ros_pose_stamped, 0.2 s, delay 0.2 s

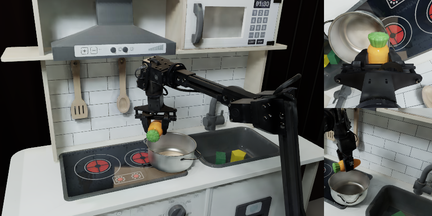R 365 80 90, 12 -14 -98, 58 81 -4, 34. Camera -194 333 385, 84 -40 -37, -42 -91 3
pose: {position: {x: 0.3652, y: 0.0798, z: 0.0905}, orientation: {x: 0.303, y: 0.949, z: -0.047, w: 0.076}}
gripper: {position: 0.0344}

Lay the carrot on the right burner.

pose: {position: {x: 0.3839, y: 0.1103, z: 0.0855}, orientation: {x: 0.436, y: 0.894, z: -0.038, w: 0.095}}
gripper: {position: 0.0000}
